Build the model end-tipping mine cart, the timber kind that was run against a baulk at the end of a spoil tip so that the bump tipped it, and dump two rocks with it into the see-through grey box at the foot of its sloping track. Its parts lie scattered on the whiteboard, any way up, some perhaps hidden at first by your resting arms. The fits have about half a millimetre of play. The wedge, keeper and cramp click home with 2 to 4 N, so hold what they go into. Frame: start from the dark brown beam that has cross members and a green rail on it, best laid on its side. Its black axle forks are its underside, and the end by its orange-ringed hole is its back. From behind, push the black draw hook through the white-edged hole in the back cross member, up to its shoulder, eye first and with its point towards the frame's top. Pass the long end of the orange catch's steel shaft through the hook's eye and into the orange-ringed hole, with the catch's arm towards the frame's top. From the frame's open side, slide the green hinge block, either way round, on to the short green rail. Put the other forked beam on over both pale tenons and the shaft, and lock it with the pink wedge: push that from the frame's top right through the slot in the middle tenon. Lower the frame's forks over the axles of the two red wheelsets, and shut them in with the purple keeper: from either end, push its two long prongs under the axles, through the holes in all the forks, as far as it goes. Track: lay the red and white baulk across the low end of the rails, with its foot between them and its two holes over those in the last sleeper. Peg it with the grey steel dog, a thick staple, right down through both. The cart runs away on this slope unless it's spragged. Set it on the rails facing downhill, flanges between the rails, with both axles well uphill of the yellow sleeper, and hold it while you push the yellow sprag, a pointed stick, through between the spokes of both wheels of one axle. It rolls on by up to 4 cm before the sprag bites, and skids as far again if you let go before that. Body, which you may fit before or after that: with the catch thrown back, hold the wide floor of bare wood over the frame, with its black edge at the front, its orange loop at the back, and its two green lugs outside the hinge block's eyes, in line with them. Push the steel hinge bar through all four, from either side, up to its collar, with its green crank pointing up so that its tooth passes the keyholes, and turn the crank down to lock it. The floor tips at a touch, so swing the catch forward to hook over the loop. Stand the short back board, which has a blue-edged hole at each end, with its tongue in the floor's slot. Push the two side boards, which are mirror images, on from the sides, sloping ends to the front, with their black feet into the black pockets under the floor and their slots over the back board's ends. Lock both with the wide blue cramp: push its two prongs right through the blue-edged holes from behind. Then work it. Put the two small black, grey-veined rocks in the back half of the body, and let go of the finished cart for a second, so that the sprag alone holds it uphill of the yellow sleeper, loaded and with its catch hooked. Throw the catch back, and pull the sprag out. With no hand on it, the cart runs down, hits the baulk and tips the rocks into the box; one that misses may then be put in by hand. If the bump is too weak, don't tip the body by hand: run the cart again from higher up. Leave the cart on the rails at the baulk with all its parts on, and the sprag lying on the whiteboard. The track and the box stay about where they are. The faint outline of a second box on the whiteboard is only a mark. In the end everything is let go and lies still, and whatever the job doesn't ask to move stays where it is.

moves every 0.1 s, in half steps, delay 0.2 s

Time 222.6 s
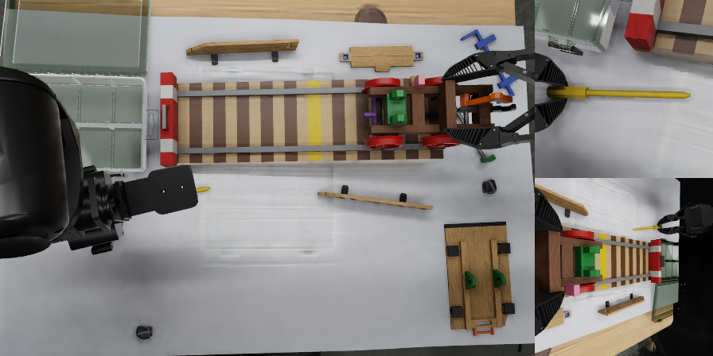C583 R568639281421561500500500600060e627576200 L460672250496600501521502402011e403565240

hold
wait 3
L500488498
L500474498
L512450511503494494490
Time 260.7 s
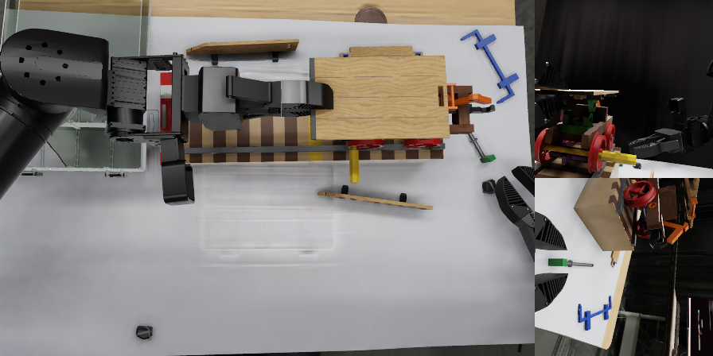C583 R606664262448526581584499555024e629583181 L532633282599488500512599493004e426612229

L500504498506500501497
L500506498506500501497
L499508496508500501497
L500510498508498501497
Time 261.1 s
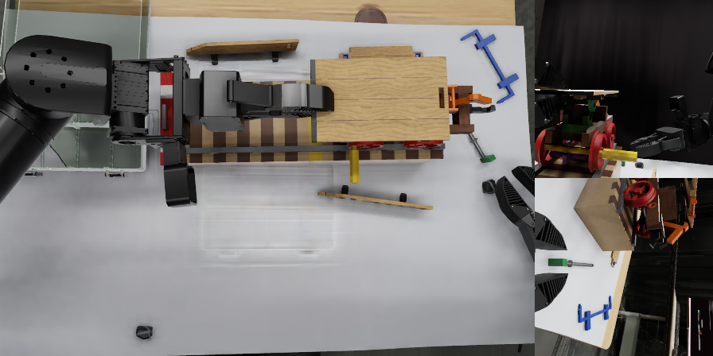C583 R606664262448526581584499555024e629583181 L532633282599487500513599498004e425613229

L500508498
L499510496
L500510498
L500508498
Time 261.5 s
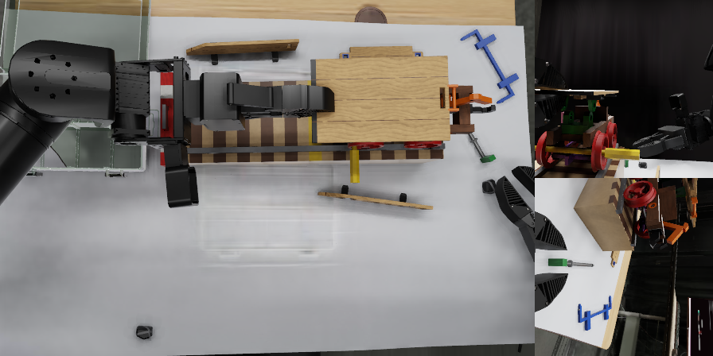C583 R606664262448526581584499555024e629583181 L532633282599486500514599501004e425613228

L500508498
L500510498
L500510498
L500508498
L500508498
L500508498
L500510498
L500510498
L500508498
L498502500494502503497
L498496502488502504497
L499490506488502502497
L499480508490502499497
L499488508
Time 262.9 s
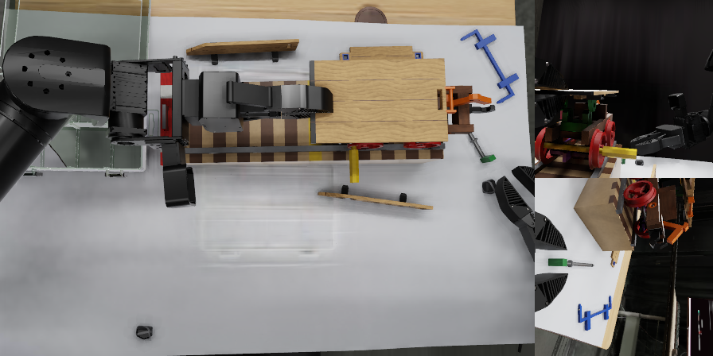C583 R606664262448526581584499555024e629583181 L532633281599488500512599495004e425612229

L499496504
hold
hold
hold
